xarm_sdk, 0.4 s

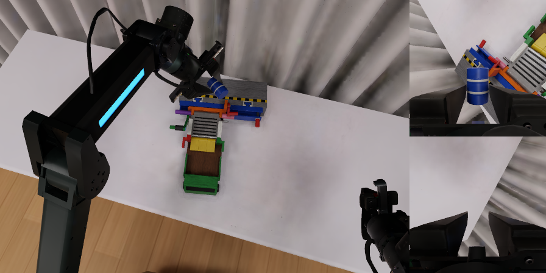R 314 -300 201, 71 -3 -70, 66 37 65, 28. L 529 55 187, 23 -58 -78, -58 57 -59, 32. Camera 149 6 763, 38 7 -92, 20 -98 0
right.set_servo_cartesian([314.0, -299.6, 200.7, 137.2, 16.6, 104.7])
right.set_gripper_position(288)
left.set_servo_cartesian([528.7, 55.5, 186.8, -143.2, -11.9, -143.3])
left.set_gripper_position(324)

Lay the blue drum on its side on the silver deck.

right.set_servo_cartesian([314.0, -299.6, 200.8, 137.2, 16.6, 104.7])
right.set_gripper_position(295)
left.set_servo_cartesian([508.0, 67.9, 165.7, -164.6, -20.3, -109.5])
left.set_gripper_position(0)
